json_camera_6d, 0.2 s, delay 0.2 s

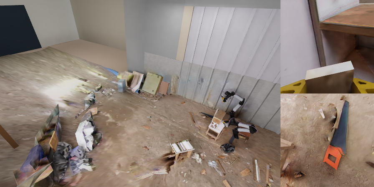R 1761 145 2875, -42 62 67, 40 -53 75, 94. L 1648 587 2654, -52 16 84, -38 -92 -6, 37. Camera 2089, 0 -81 -58
{"right": {"position": [1.761, 0.145, 2.875], "rotation": [-0.812, -0.583, 0.024, 0.403, -0.531, 0.745], "gripper": 0.094}, "left": {"position": [1.648, 0.587, 2.654], "rotation": [-0.767, 0.350, -0.539, -0.381, -0.923, -0.057], "gripper": 0.037}}

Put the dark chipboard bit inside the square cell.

{"right": {"position": [1.761, 0.145, 2.875], "rotation": [-0.812, -0.582, 0.024, 0.403, -0.531, 0.745], "gripper": 0.094}, "left": {"position": [1.641, 0.567, 2.662], "rotation": [-0.705, 0.406, -0.581, -0.365, -0.911, -0.193], "gripper": 0.000}}
